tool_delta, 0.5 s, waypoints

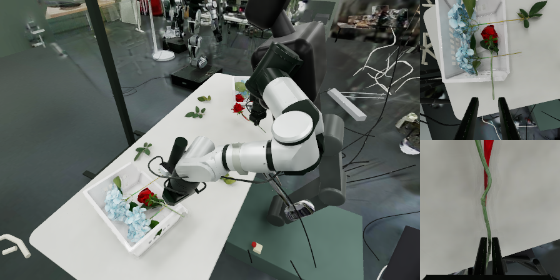R 295 829 1111, 0 100 -1, 81 1 59, 6. L -119 644 432, -33 94 12, 72 16 68, 31. Camera 880, 0 66 75, 100 1 0

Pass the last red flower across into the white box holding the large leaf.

R501501476500500500494 L500500500500499500501
